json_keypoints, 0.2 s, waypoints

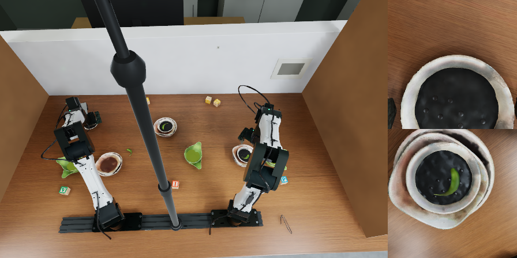R 281 -352 144, 0 0 -100, -63 -77 0, 100. L 535 498 21, 47 17 -86, 35 -94 0, 99. Camera -175 -49 995, 55 -4 -83, -4 -100 2
{"right": {"points": [280.9, -352.5, 263.7, 319.1, -305.7, 143.9, 243.1, -398.6, 143.5]}, "left": {"points": [478.2, 477.2, 124.4, 556.0, 442.0, 21.1, 514.3, 553.9, 20.6]}}

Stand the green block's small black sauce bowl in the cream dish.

{"right": {"points": [280.7, -352.5, 263.7, 319.2, -305.5, 143.9, 243.0, -398.8, 143.5]}, "left": {"points": [477.2, 476.6, 122.4, 555.1, 440.5, 19.1, 512.7, 553.5, 18.2]}}
